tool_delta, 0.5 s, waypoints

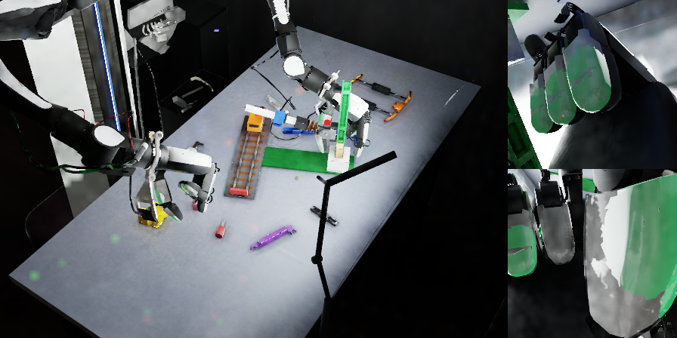R -131 909 805, 0 100 1, -90 0 -44, 33, tips 34 101 73, 35 43 78, 22 75 8, 38 73 -4, 53 71 -16. L 217 1010 1102, -16 56 -81, 98 0 -20, 66, tips 24 -118 81, 24 -28 84, 19 -74 16, 36 -73 4, 52 -73 -7. Camera 1044, 0 70 71, 100 0 0

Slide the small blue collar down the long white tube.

R500500500501500500504t500499500i500501500 L498499509501499500507t500501500i500499500
